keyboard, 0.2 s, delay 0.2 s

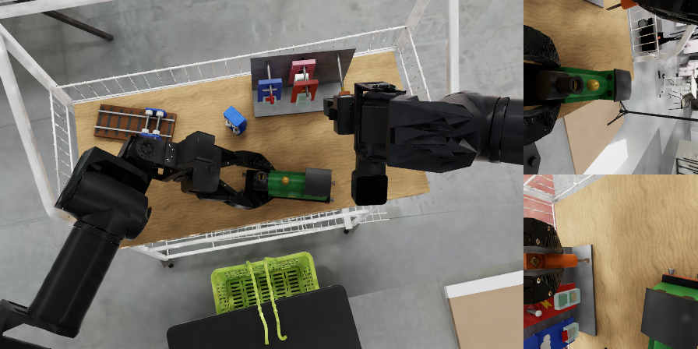R 141 823 327, -6 88 47, -100 -3 -8, 19. L 17 896 194, 86 50 -8, -9 0 -100, 48. Camera 979, 0 97 23, 100 0 0

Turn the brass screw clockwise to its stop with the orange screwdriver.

R> a1 f2 w6 x19 L> x43
